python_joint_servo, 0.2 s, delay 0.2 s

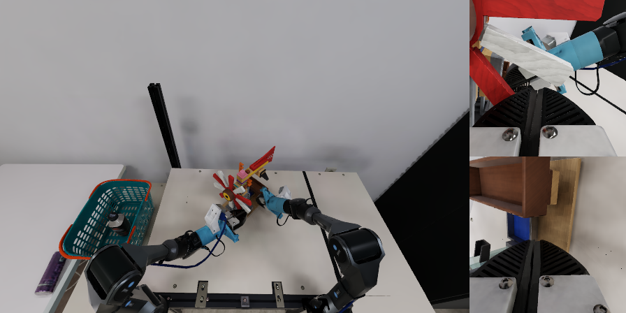R joints 13 99 -50 84 18 -20, 404 -100 57, 56 47 -69, -43 -54 -72, 0. L joints -38 88 -25 23 -51 -30, 281 -17 157, 57 -81 -15, -75 -59 31, 0. Camera -87 36 853, 70 -2 -71, 1 -100 3
right.servo_j([0.228, 1.728, -0.874, 1.473, 0.319, -0.357])
right.gripper.move(0.000)
left.servo_j([-0.660, 1.528, -0.431, 0.401, -0.889, -0.527])
left.gripper.move(0.000)

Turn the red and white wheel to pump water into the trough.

right.servo_j([0.229, 1.730, -0.881, 1.481, 0.317, -0.366])
